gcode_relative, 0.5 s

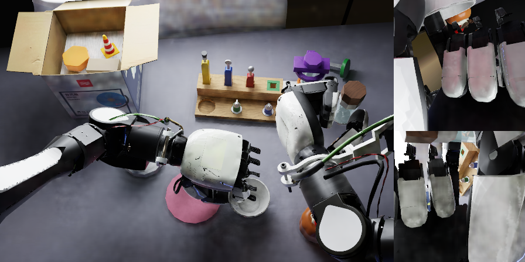R 475 -191 145, 46 -53 -71, -75 -66 0, 26, tips 40 97 67, 43 45 73, 22 73 5, 37 71 -9, 48 71 -25. L 370 -10 22, -71 -19 -68, -5 -95 32, 1, tips 45 -84 65, 44 -55 68, 22 -72 11, 34 -72 -3, 47 -70 -18. Camera 136 -7 712, 47 7 -88, 1 -100 -8

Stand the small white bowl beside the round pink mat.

T1 G91 G1 X0.0 Y0.0 Z0.0 A0.0 B0.0 C0.0 S17.8
T2 G91 G1 X-0.1 Y-0.8 Z1.2 A0.0 B0.3 C-0.1 S18.2
T2 M100 (thumb) 0.2 -4.9 1.8
T2 M100 (index) 0.2 1.9 0.8
